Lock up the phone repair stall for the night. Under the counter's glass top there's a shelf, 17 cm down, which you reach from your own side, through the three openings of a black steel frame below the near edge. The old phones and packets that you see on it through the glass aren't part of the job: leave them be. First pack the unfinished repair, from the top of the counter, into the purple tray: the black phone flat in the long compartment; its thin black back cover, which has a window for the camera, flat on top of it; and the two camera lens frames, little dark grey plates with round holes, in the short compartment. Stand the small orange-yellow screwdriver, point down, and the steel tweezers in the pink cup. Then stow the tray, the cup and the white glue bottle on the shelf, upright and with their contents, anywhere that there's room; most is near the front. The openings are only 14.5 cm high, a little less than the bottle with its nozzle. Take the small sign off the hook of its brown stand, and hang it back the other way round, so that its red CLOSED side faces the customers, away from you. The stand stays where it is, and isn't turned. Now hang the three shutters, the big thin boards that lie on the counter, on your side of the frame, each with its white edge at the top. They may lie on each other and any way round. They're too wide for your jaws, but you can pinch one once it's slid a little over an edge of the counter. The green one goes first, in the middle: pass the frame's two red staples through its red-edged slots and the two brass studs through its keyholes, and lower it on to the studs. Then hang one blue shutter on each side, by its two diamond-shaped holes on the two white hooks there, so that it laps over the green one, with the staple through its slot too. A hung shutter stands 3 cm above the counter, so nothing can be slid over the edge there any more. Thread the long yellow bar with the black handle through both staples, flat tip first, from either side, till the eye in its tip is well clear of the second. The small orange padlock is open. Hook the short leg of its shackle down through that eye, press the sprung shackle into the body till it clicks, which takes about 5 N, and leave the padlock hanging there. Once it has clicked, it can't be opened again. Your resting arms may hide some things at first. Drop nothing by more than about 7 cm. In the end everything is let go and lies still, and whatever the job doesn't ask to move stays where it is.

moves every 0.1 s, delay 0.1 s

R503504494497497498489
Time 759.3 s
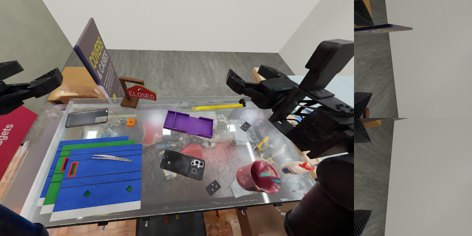C560 R554569340478524595597499523103e579600218 L414569330516524596599502484104e439601215

R507508488495493496489
R514508483493490493490
R516512479491489491495e546486507
R517509478491489490500e549482507
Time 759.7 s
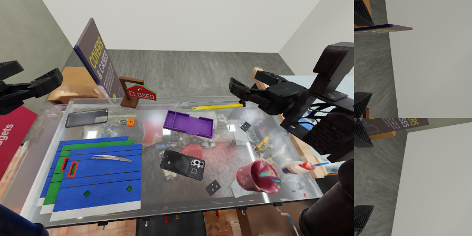C560 R555573334467534588593496536092e587598219 L414569330516524596599502484104e439601215

R518510478491489490500
R514507477491489490500
R510509474490489490500
R507508473490490490500
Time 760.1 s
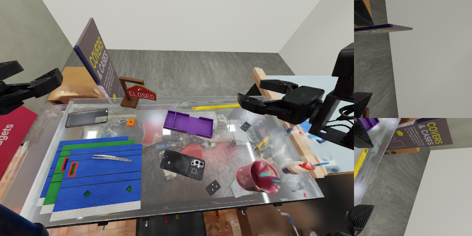C560 R559577323457551575584491554092e606588221 L414569330516524596599502484104e439601215

R508507473490491489500
R501506470489490488500e550443509
R496505471490491488500e541443516
R497502484494495493500
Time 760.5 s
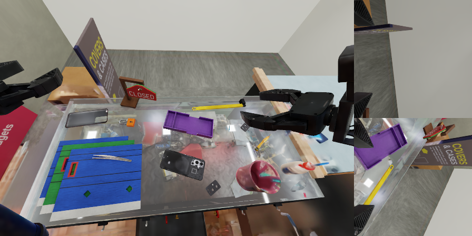C560 R557581310455567559573489568092e626570223 L414569330516524596599502484104e439601215

R492503486495495493500
R481506477492493492500e527434510
R484506479493494492500e524430508
R485512480493494491500
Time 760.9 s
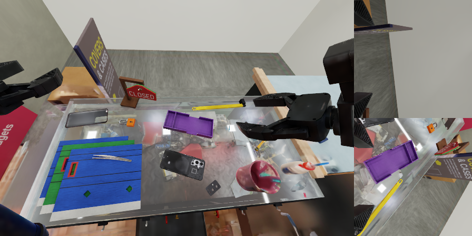C560 R552581302457576549566489575092e635547229 L414569330516524596599502484104e439601215

R478514477492493491500
R480514477492494490500
R483519478492494488500
R480523478492493488500
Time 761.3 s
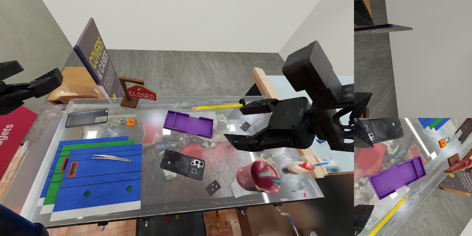C560 R542585295462584538558490581092e635508235 L414569330516524596599502484104e439601215

R478522478492493490500e454446545
R477522480492493490500
R476523483492493490500
R477522485493493491500
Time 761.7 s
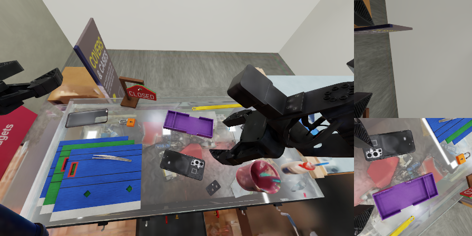C560 R533593287472593525550491586092e616483252 L414569330516524596599502484104e439601215

R477523486494493491500
R477525486494493490500
R479524487494493491500
R480523489494493492500
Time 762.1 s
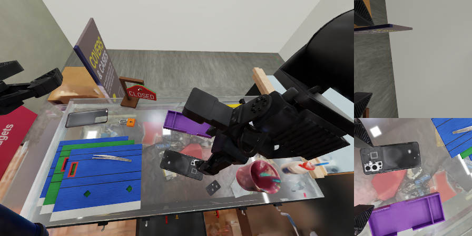C560 R525602281483597515541493591092e593478267 L414569330516524596599502484104e439601215

R482522490494494493500
R485520491494495493500
R488516492495496494500e475518519
R492510495498497497500e491518515
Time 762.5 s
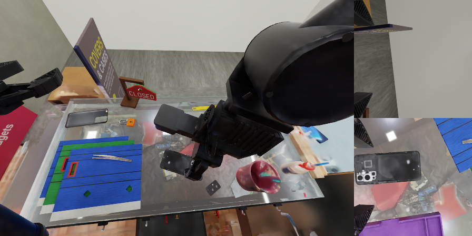C560 R518610278493600506533496594092e576480275 L414569330516524596599502484104e439601215

R492509494498498498500
R493508496498498498500
R493507497498498498500e493515510
R495506497498499498500e497517511
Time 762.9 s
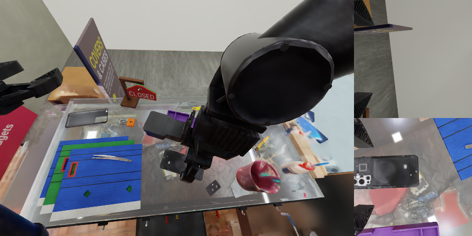C560 R516613277496600504530497595092e571485280 L414569330516524596599502484104e439601215

R494506495497499498500
R495506496498498498500
R494506497498498498500e496516509
R496505497e502518509
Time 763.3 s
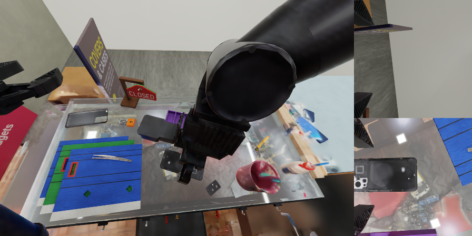C560 R514616276500600501528499596092e569489283 L414569330516524596599502484104e439601215

R496503497
R499500498
hold
hold
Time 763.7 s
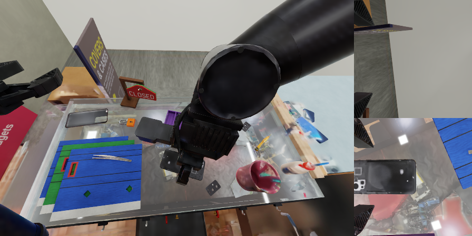C560 R513617275500600500528500596092e569494285 L414569330516524596599502484104e439601215

R500509500
R500516501
R500518500
R500513499e506522509
R500511500e509524508
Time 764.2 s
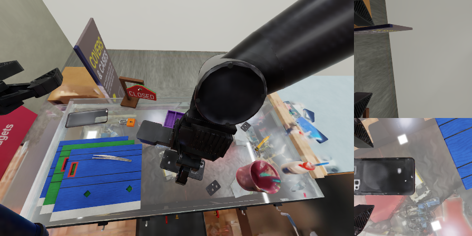C560 R513622276500600501527499596092e568497286 L414569330516524596599502484104e439601215

R499510498
R499509498
R500508500
R500508500e505516504
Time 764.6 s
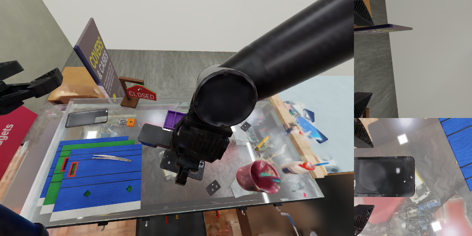C560 R513625275500600500527500596092e570504289 L414569330516524596599502484104e439601215

R500508500e507519505
R498506498
R499503499500501500490
R500501501500501500490
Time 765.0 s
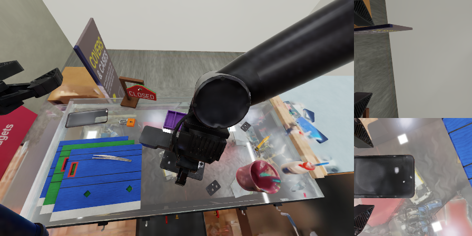C560 R513628275500600500528500596091e572508290 L414569330516524596599502484104e439601215

R499501500500500500481
R499501500500500500481
R500500500500500500481
R500500500500500500485
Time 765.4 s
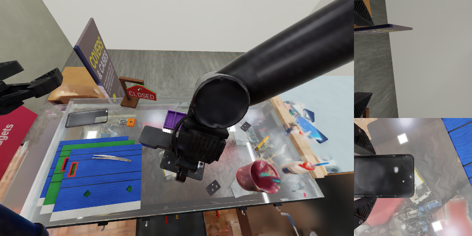C560 R513628275500600500528500596073e572509290 L414569330516524596599502484104e439601215

R500500500500500500487
R500500500500500500490
R500500500500500500490
hold
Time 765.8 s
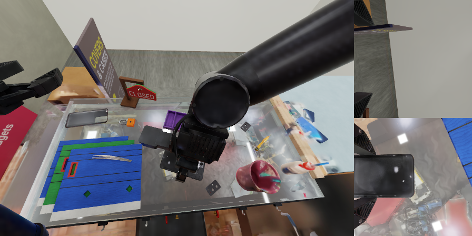C560 R513628275500600500528500596072e572508290 L414569330516524596599502484104e438601215

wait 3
R501487502 L501505499498504502487
R502474505 L501510498495507505487
R504477520501499501490 L498514497493508506489
R509487532501498501490 L500515498493509506494
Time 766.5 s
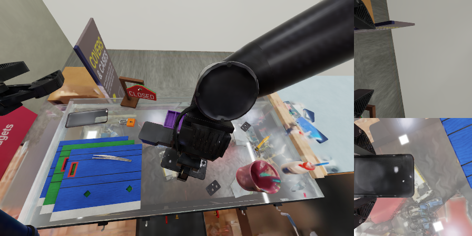C560 R514622277501600499528500596072e574505289 L415571330521529593597505477094e433600214

R512493536e517502498 L500515498494509506500e468490489
R511494535501499501490e515505499 L500515497494509507500e469488489
R510496534500498501490 L497516496493508507500
R511497534 L499515497493509507500
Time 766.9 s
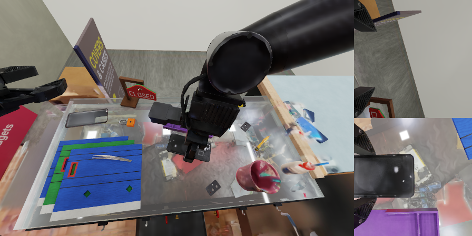C560 R519619290500600500524500597072e579505288 L415577329530539587593510464091e422596211

R511497535500499500490 L501514498493509506500
R512497534 L500515498493509506500
R511497534500499500490 L501514497494509506500
R511497534500498500490 L500518496493511508500
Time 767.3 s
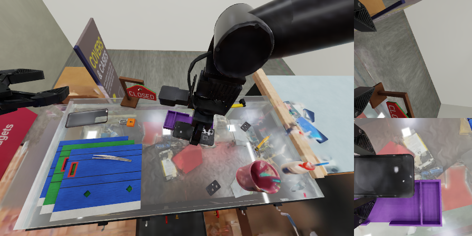C560 R524619304500600500522500598072e582505287 L416582328537549579586514451091e412591210

R511497533 L501521496491513509500
R508499519 L500522496490513509500
R504500506 L500521496490514509500
L500520496490514510500
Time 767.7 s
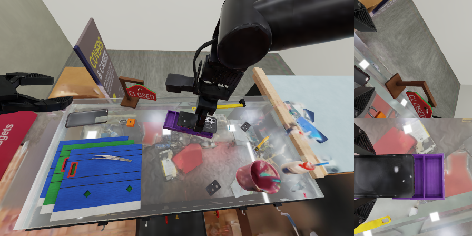C560 R528618314501600500520500598072e583506287 L417591326544563565574516435091e402583210

L499520497491513510500
L499519497491513509500
L499520496490513509500
L499519497491514510500
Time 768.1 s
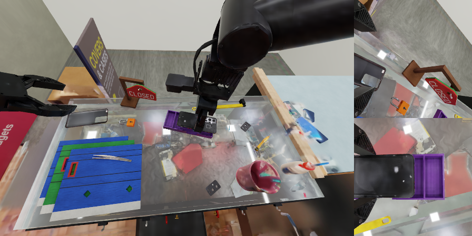C560 R528618314500600500521500598072e583506287 L417599324546576546558514420091e394574214

L499519497491514510500
L498518498491513510500
L498516499492512509500
L499508500495508505500
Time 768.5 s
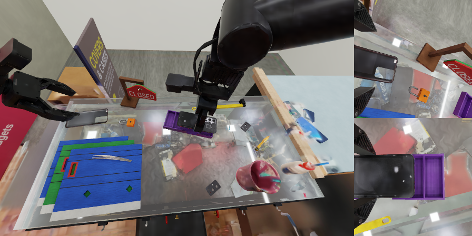C560 R528618314500600500521500598072e583506287 L418608322542587526539509408091e389567221

L499507500496506504500
L498508500496507505500
L499509500496507505500e497489512
L499506501497505504500e496488510
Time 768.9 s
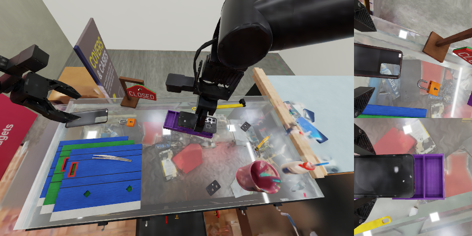C560 R528618314500600500521500598072e583506287 L418612321539591516528505404091e389564226

L498502500498503503500
L499503500498503502500
L499505499497504503500
L500507499497505503500
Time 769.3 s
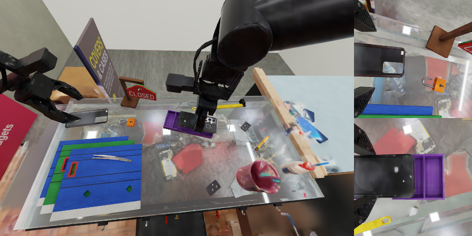C560 R528618314500600500521500598072e583506287 L417614321536593510523502403091e388561229

L502505501498504502500e498492508
L501502501e497492505
L497498501
L498499501
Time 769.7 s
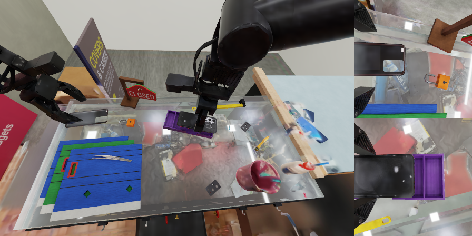C560 R528618314500600500521500598072e583506287 L418616321534594506519500402091e388560231

hold
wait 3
R494505502 L500512499
R489509504 L500521499
R491509502 L502520497
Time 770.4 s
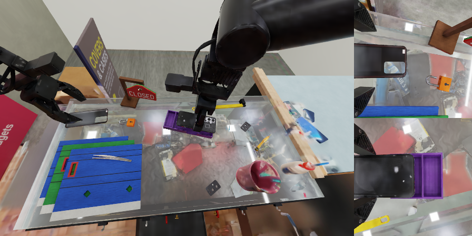C560 R527619315500600500521500598072e582506287 L417618321534594507519501402091e388560231

R497507500 L502517498
R499507500 L501516499
R500507500 L501516498
R500505500 L501511498
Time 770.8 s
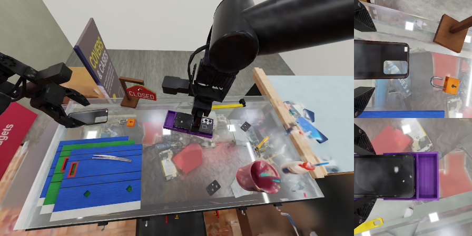C560 R525621315500600500521500598072e580508288 L417624321534594507519500402091e389562231

R500506501 L501506499e499497501
R500508501 L501503500e498496501
R500508500
R500507500 L499499500500500501490
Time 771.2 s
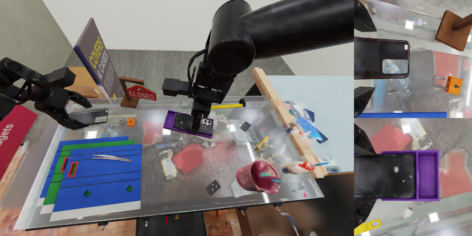C560 R525624315500600500521500598072e580509289 L418627320534594506519500402091e389562231

R500507500 L499500500500500500490
R500508500 L499499500500500500481
R500505500500500500515 L499499500500500500481
R500502500500500500515 L500499500500500500481
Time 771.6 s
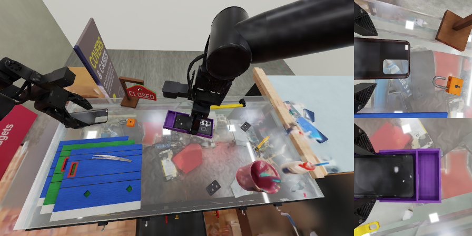C560 R525626315500600500521500598073e579511289 L418627320534594506518500402076e389561231

R500501500501500500512 L500499500500500500484
R500501500501500500505 L500500500500500500486
L500500500500500500490
L500500500500500500490
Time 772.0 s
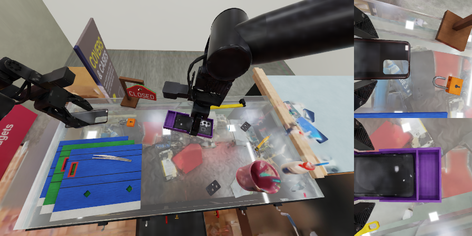C560 R525626315500600501520499598086e580511289 L418627320534594506518500402071e389561231

L500500500500500500490
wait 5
R500485499 L505485500
R500471498 L510471499
R502472490500505500481 L522475499502500498490
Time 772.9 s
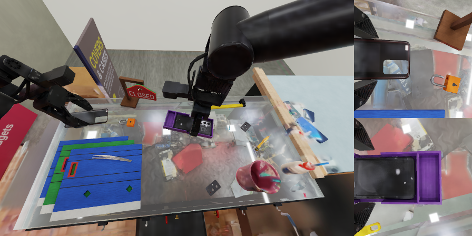C560 R525623314500600500521500598086e580510289 L419624320534594505519499402071e388561231

R506483479500509500481 L531488497502500497490
R509490474500510500485 L537497493501500497490
R506493482501507500495 L528498495
R506496481501507500500 L529499495501501498490
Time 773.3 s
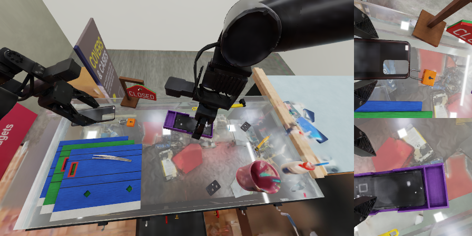C560 R527617306500600500532500595068e585505286 L430618319536593508519501402071e389561231

R508499474500510500500 L533499495501500498490
R510500470500511499500 L540499493501501497490
R508500479500507499500 L529499495
R508500479500507500500 L528500496
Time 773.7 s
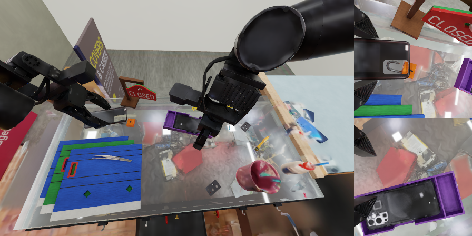C560 R529616296500600501544500590067e591504284 L442618317539592509519501402071e391564232

R508499474500510500500 L533500496501501499490
R510500468499511499500 L540498495
R508500478500508499500 L528498497
R508500478500508500500 L529497498
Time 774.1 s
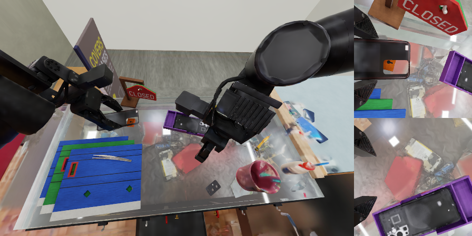C560 R532616285500600500556500583067e596504282 L454618315540591509519502402071e394568235

R508499473500510500500 L534498498501501499490
R509500467499511500500 L541498495501503498490
R507500477499507500500 L529498497
R507500476500507500500 L529498498500502500490
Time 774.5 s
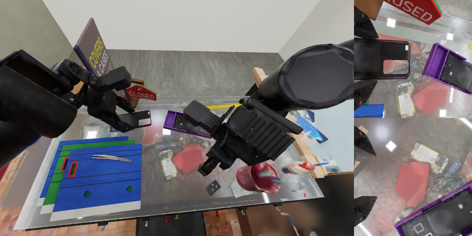C560 R534615275500600500567500574067e603504278 L466618313541591509517502402071e399571240

R507499473500510500500 L533498499500503501490
R509500465499511500500 L541497497500504500490
R507500476499508500500 L529497499
R506501478499506500500 L530498499500504500490
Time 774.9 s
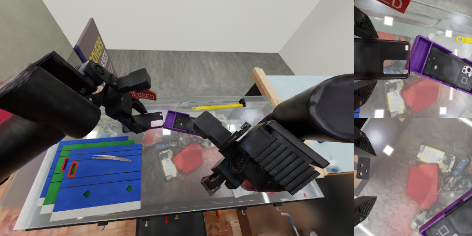C560 R537615265500600501577500564067e608507275 L478618313540591507515501401071e405573246

R505500482500506500500 L533499500500505501490
R505500477499506500500 L540498500500506501490
R504501485499505500500 L528497501500504501490
R503501492 L529497501500505501490
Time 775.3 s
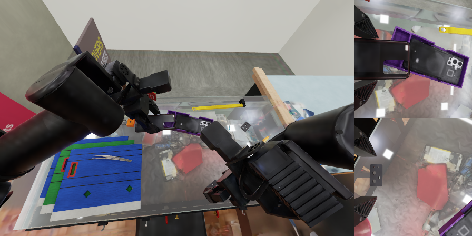C560 R538615258500600501582500557067e612509273 L491618312539592504508501400071e413573254

R501501498 L533499502500506502490
L540499501500507502490
L528498502500505501490
L528497503500507501490
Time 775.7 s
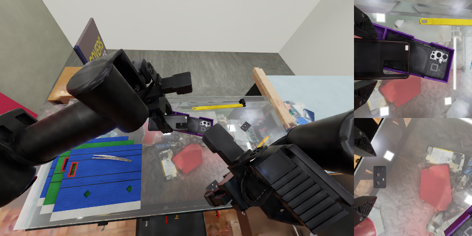C560 R539615256499600500583500556067e613510273 L503618312537593501501500400071e422572261

L531498504500508501490
L533498503500509501490
L527498502500507501490
L517498501500504501490
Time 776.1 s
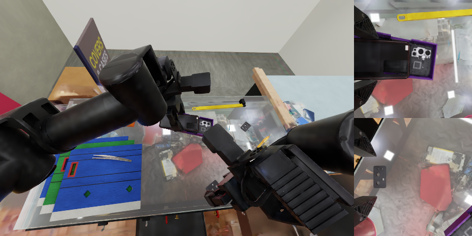C560 R539615256500600500583500556067e613510273 L514618314535594497490500400071e430570267

L514499501500504500490
L514499501500504500490
Re503506499 L514499501500504500490e508490509
Re503507499 L512499501500503500490e506490509
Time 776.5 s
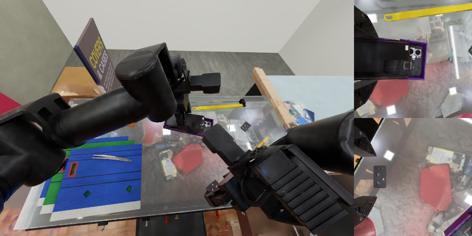C560 R539615256500600500583500556067e613510273 L519618314534594495485500401071e435568269

L508498504501502501490
L508498501500503500490
L509499500
L508499501500502500490
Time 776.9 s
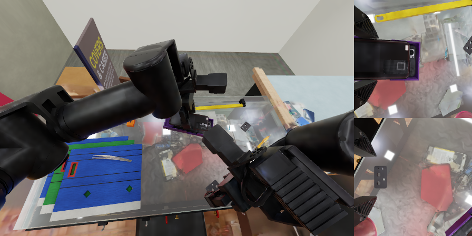C560 R539615256500600500583500556067e613511273 L523617315534594494481500402071e437566272

L508499500
L505499499
L502500499
hold
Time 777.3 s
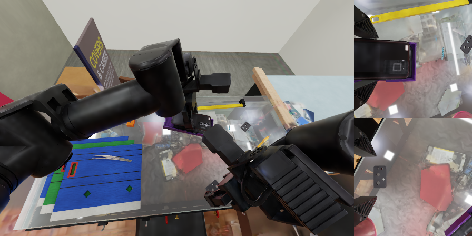C560 R539615256500600500583500556067e613512273 L525617315534594493480500402071e439565272

hold
R500510500 L506505497
R501518500 L510509495
R502520497499502499500 L510510493
R501516496 L505507496
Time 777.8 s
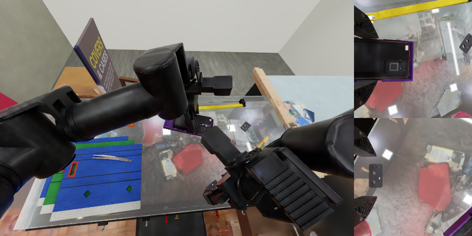C560 R539619257500600501583500556067e613514274 L527619314534594493480500402071e440566272

R501514497 L502505499
R501512498 L501504500
R500509498 L501504500
R500508497 L501503499
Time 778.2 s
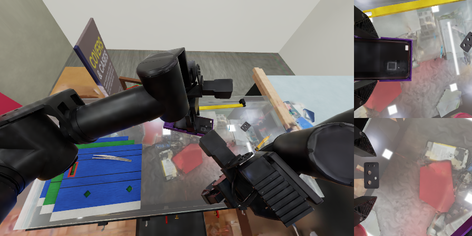C560 R539624257500600501583499555067e611517276 L527621314534594493480500402071e441567272

R500506498 L500502499e499496503
R500503498 L500504500e499496502
L498505502
Re503505498 L499506500
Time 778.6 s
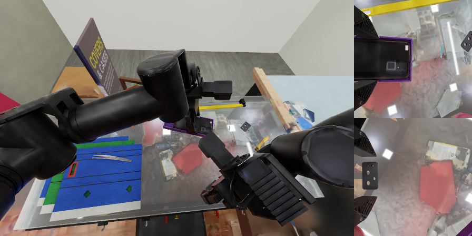C560 R539626257500600501583499555067e611518276 L528622314534594493480500402072e440567272

R500501499499500500490e503505498 L499504499499500501514
R500501499499500500490 L499502499499500501514
R499500499500500500481 L501500500500500500512
R499500499500500501481 L502500499500500499505
